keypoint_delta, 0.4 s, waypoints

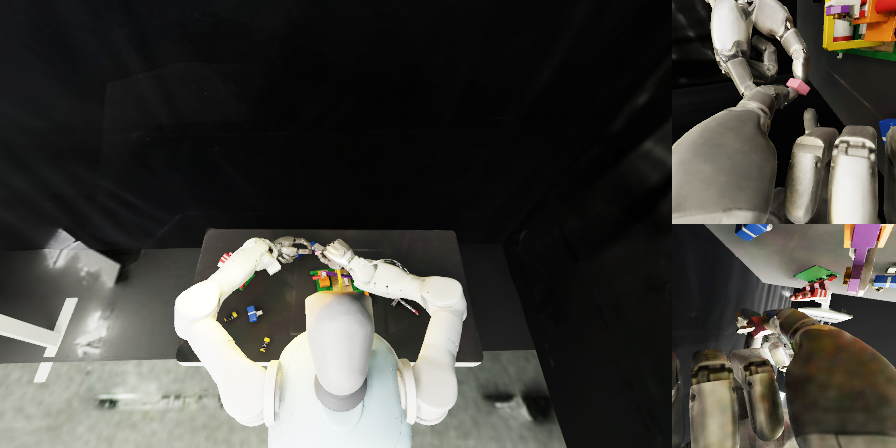R -58 1188 621, -67 64 39, 29 70 -66, 7, tips -32 -88 196, -29 -100 196, -18 -76 102, 2 -77 94, 20 -85 82. L -87 1180 626, 93 31 -19, -8 70 71, 27, tips -46 82 195, -45 116 196, -20 77 100, 0 79 94, 18 86 83. Camera 1366, 1 84 54, 100 -1 0

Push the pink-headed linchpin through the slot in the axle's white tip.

R500500500502505495498495505r500500500 L525509494500501504501495498t500501500i500499500m500500500r500500500
